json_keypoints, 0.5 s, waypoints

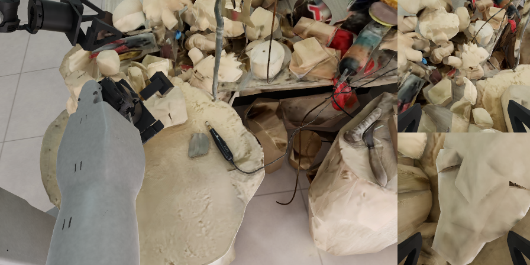R 405 78 79, 21 42 -88, 13 -91 -40, 89. L 449 244 206, 79 0 -61, 1 -100 1, 89. Camera 376 -361 657, 18 48 -86, 84 -52 -12
{"right": {"points": [380.6, 27.7, 184.8, 398.2, 127.8, 100.8, 412.6, 29.0, 56.9]}, "left": {"points": [354.5, 243.8, 279.7, 449.6, 189.2, 206.5, 448.7, 298.5, 205.5]}}

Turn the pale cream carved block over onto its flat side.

{"right": {"points": [387.1, 31.4, 184.7, 401.9, 131.4, 100.2, 415.8, 32.6, 56.1]}}
